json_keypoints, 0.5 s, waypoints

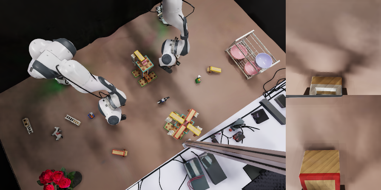R 406 -288 25, -46 17 -87, -33 -95 -1, 32. L 347 316 22, -17 47 -87, -94 -35 -1, 32. Camera 724 -233 1329, -19 12 -97, 53 85 0
{"right": {"points": [461.0, -308.2, 129.5, 414.0, -263.6, 25.2, 397.1, -312.5, 24.8]}, "left": {"points": [366.6, 259.3, 125.6, 322.4, 307.0, 21.5, 370.8, 325.0, 22.0]}}

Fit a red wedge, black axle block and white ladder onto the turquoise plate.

{"right": {"points": [489.0, -319.9, 190.3, 436.9, -290.4, 85.9, 430.1, -309.5, 85.8]}, "left": {"points": [366.8, 259.4, 125.6, 337.3, 312.7, 21.7, 356.4, 319.8, 22.0]}}
